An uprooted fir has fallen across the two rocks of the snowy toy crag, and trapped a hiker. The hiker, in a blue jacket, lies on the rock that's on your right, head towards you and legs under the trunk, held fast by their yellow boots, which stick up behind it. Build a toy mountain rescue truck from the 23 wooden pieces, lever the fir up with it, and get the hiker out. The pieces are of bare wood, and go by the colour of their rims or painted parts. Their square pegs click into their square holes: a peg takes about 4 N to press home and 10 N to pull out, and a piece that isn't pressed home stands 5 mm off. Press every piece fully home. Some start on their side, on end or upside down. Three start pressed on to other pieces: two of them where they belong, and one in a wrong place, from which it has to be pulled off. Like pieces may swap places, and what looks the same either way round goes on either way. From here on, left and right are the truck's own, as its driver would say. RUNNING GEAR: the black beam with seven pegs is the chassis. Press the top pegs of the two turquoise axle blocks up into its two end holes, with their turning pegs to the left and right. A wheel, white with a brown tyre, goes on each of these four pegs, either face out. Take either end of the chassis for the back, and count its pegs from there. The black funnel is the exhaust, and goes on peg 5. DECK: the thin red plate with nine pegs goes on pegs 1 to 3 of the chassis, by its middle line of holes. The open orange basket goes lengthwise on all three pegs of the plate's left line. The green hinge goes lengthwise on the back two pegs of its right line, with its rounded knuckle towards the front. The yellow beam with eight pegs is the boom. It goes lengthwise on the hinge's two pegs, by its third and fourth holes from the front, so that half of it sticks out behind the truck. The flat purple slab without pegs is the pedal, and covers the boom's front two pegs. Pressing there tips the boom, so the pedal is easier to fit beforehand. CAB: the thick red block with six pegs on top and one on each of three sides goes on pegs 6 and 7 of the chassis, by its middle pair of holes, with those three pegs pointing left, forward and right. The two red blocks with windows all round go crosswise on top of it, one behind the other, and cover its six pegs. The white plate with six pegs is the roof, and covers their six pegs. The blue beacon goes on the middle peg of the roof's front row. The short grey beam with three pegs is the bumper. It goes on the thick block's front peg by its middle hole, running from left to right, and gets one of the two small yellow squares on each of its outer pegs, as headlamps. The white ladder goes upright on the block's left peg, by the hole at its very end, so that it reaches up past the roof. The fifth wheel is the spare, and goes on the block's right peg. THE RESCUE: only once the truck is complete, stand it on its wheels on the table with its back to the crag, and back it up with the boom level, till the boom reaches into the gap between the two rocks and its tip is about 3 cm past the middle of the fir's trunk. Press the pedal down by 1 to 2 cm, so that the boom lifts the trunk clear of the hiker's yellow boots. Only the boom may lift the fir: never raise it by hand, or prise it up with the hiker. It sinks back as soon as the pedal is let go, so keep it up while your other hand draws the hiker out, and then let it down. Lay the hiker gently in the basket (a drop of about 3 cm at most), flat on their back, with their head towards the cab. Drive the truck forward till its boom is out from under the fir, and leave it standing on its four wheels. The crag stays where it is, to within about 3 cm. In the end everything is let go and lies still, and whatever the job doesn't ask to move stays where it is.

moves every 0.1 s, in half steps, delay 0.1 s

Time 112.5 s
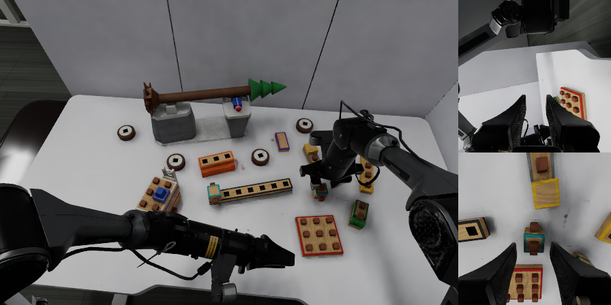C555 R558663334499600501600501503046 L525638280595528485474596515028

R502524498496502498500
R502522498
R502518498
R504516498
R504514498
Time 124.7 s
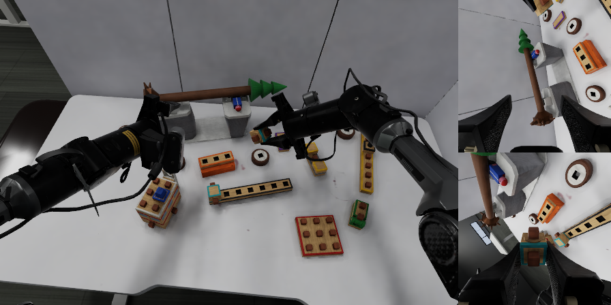C555 R516627347429565526541569440031 L468613346538549578484587453070

R495494505 L431508532475460489500
R496498502 L435518530473460489500
L439524529471460489500
L443526529470460487500
L445526527470462485500
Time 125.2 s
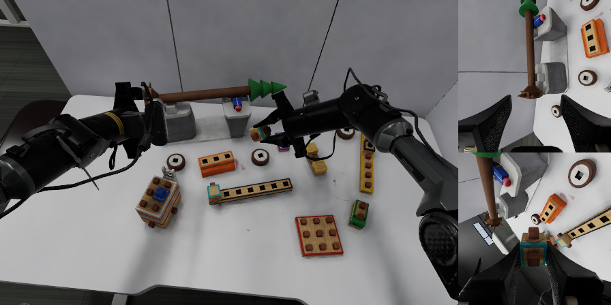C555 R515626348429564528539570440031 L453615353518561577509577437070

L447528526470462485500
L449528526470462483500
L453530526470462483500
L455530526470464483500
L457532527470464481500
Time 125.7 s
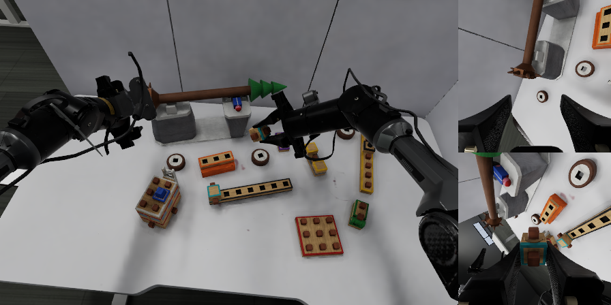C555 R515626348429564528540570441031 L442619358506574567534561429070

L457534529470464481500
L459536531470464481500
L460538535469464479500
L460542537469464479500
L461548541469466477500
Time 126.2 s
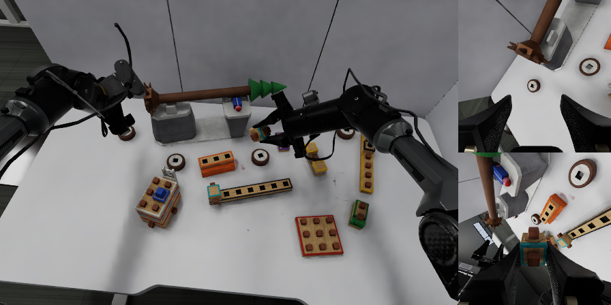C555 R515626348429564528540570441031 L434625365501584554557544431070

L461552543471466477500
L461558543471466477500
L461560543471466477500
L473544527480478482500
L475546525480480482500
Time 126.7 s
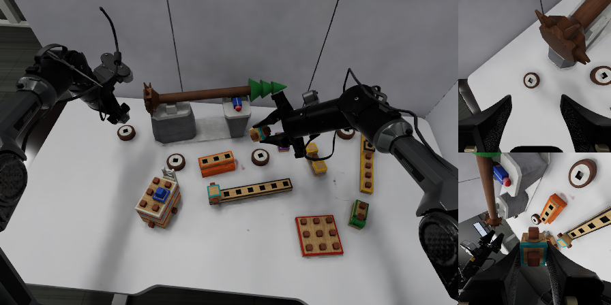C555 R515626348429564528540570441031 L425636374502593537578522441070

L471552530480478480500
L477546525482480484500
L478558521484482486500
L482566520484486486500
L484568522486486486500
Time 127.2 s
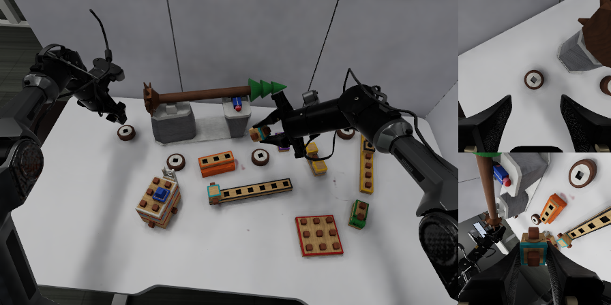C555 R515626348429564528540570441031 L419647380508596527588506452070

L489550513489490489500
L499542508493496495500
L507536509
L509534511
L511532511
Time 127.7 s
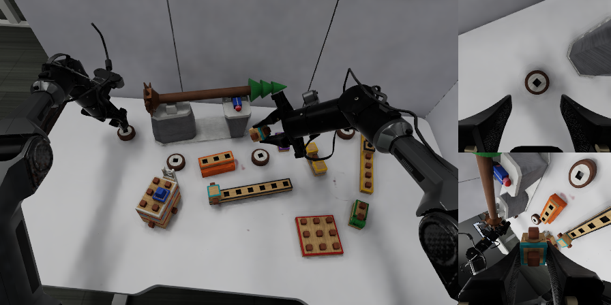C555 R515626348429564528540570441031 L417656382510597523590501456070

L509528511
L509524509
L511524507
L513524507
L513524507
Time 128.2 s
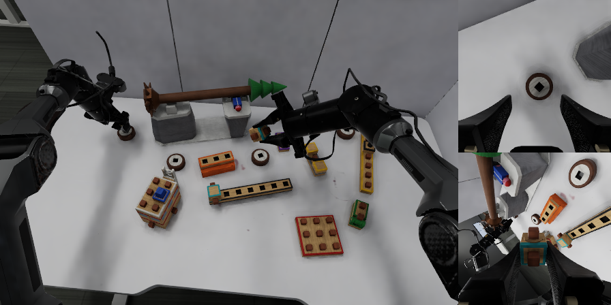C555 R515626348429564528540570441031 L417660383510597523590501457070

L513520505
L512516503
L512510503
L512508501
L510508501
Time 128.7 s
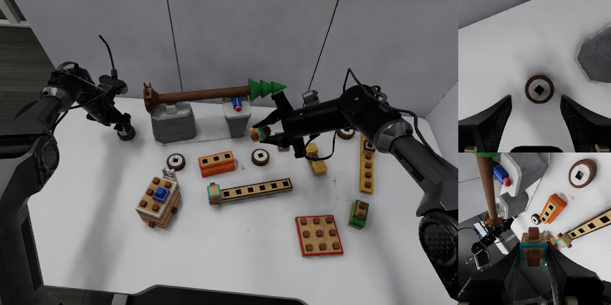C555 R515626348429564528540570441031 L417663384510597523590501457070

L510508501
L508506501
L506502501
hold
hold
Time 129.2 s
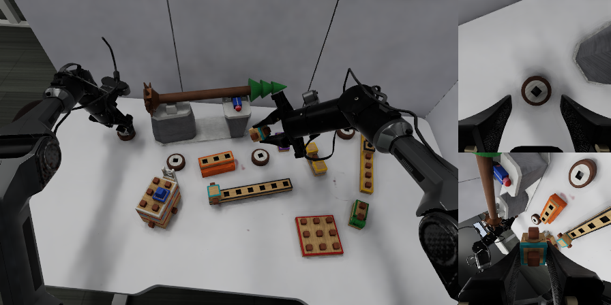C555 R515626348429564528540570441031 L418664384511597522590500456070

hold
hold
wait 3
L502514502500500500495
L503526506500502500495
L505532507
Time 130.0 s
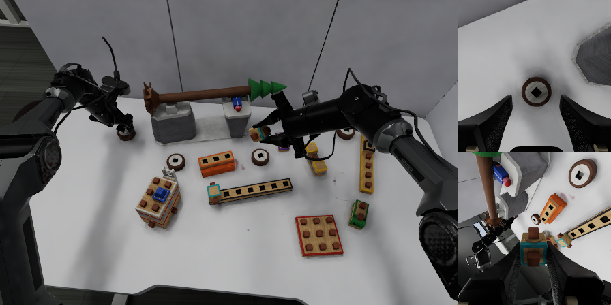C555 R515626348429564528540570441031 L418664384511597523590500456067

L505528505
L503520508
L503516508
L503516508
L503512508
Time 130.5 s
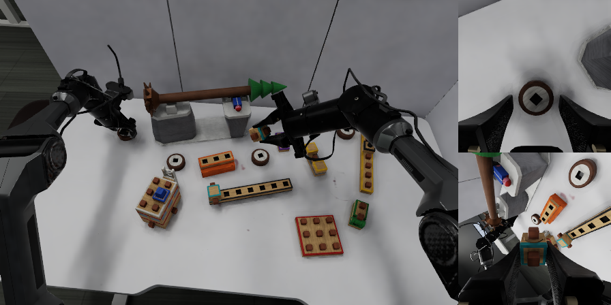C555 R515626348429564528540570441031 L419670385511597522590500456066

L503512506
L503512506
L501508506
L500506504
hold
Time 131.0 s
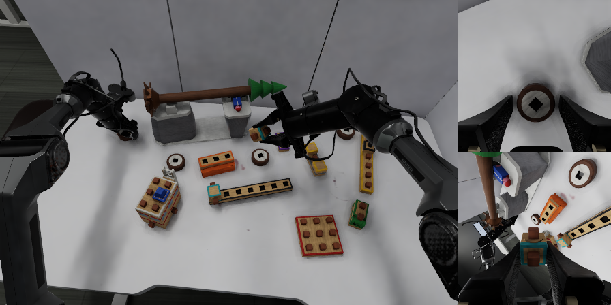C555 R515626348429564528540570441031 L419672386511597522590500456066

hold
hold
hold
L500500502502500500460
L500500500500500500460
L500500500500500500460
